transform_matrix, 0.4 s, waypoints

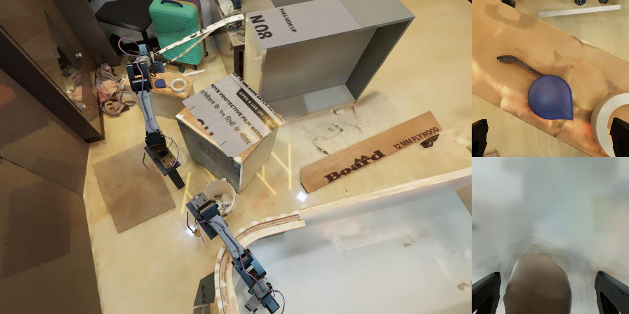R -32 -654 17, -12 -10 -99, -18 98 -8, 68. L 269 745 423, 25 49 -83, 89 -45 0, 89. Camera -63 -488 1559, 28 34 -90, 77 -63 0
right matrix: -0.976 -0.181 -0.120 -0.032 -0.170 0.981 -0.099 -0.654 0.135 -0.076 -0.988 0.017; gripper: 0.068
left matrix: 0.375 0.893 0.249 0.269 0.744 -0.450 0.494 0.745 0.553 0.000 -0.833 0.423; gripper: 0.089

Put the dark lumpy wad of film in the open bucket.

right matrix: -0.977 -0.181 -0.117 -0.032 -0.169 0.980 -0.105 -0.657 0.134 -0.083 -0.988 0.018
left matrix: 0.375 0.893 0.249 0.269 0.744 -0.450 0.493 0.745 0.553 0.001 -0.833 0.423; gripper: 0.090
